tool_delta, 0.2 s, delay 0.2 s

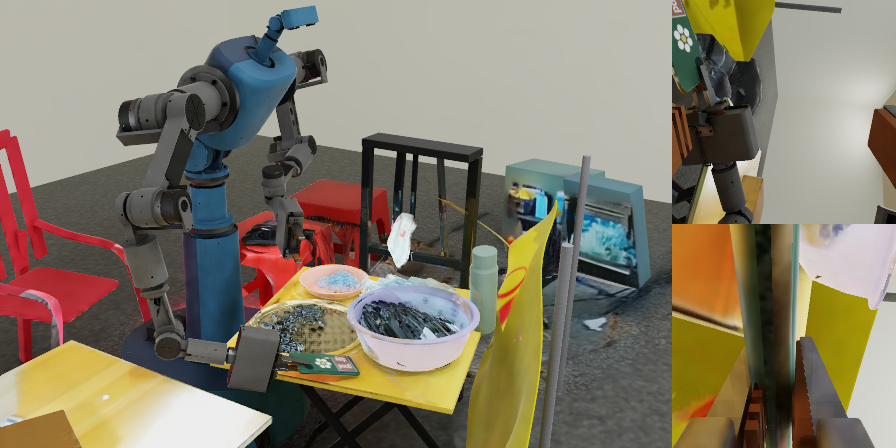R -77 850 1413, 95 26 17, 26 -96 6, 6. L -91 681 1689, 28 14 -95, 11 -99 -11, 60. Camera 895, 0 34 94, 100 0 0

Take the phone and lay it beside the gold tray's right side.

R501479504499501500516 L501498500501500501499
